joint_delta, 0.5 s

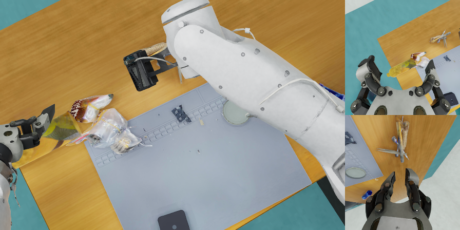R joints -27 -81 30 -65 -76 -56 71, 558 -63 119, 37 -2 -93, 90 26 35, 26. L joints 90 -84 -94 -126 78 -8 -65, 452 254 215, 79 -10 -61, -15 -99 -3, 121. Camera 224 21 916, 23 -4 -97, -17 -99 0

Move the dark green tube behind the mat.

R566481387593501509397499
